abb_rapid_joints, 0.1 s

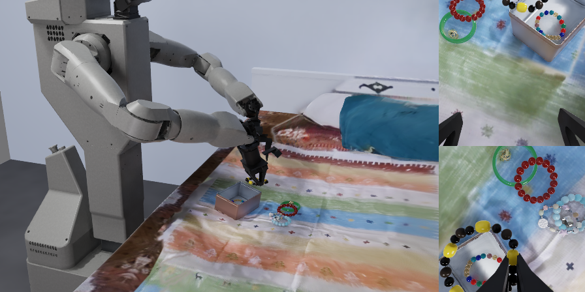R joints -73 -33 97 91 -108 -51 -35, 609 -7 120, 24 18 -95, 64 -77 2, 7. L joints 46 63 -70 -106 43 37 27, 537 176 137, 25 -53 -81, -90 -43 1, 88. Camera 1062 -1649 880, -33 88 -34, 94 35 0
T_ROB_R: MoveAbsJ [-73.0,-33.3,97.0,91.4,-108.0,-50.9,-34.7], vmax, fine, tool0;
T_ROB_R: g_MoveTo 7.3;
T_ROB_L: MoveAbsJ [46.5,62.5,-70.2,-106.2,43.3,36.7,27.4], vmax, fine, tool0;
T_ROB_L: g_MoveTo 88.3;

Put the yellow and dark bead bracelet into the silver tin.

T_ROB_R: MoveAbsJ [-73.4,-35.6,97.4,95.2,-107.1,-51.1,-34.1], vmax, fine, tool0;
T_ROB_R: g_MoveTo 0.0;
T_ROB_L: g_MoveTo 89.6;
